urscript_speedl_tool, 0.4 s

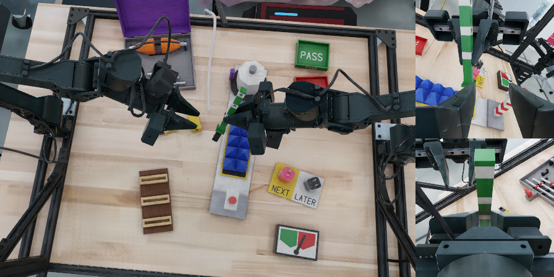R 52 753 255, -93 35 8, 25 47 85, 14. L -30 727 241, 90 32 -30, -12 -47 -88, 34. Camera 964, 0 97 26, 100 0 0

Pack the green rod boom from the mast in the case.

speedl(in_tool([0.000, 0.000, 0.000, 0.00, 0.00, 0.00]), a=5) # right
rq_move(255) # right
speedl(in_tool([-0.027, -0.076, 0.065, -0.21, 0.12, 0.04]), a=5) # left
rq_move(147) # left
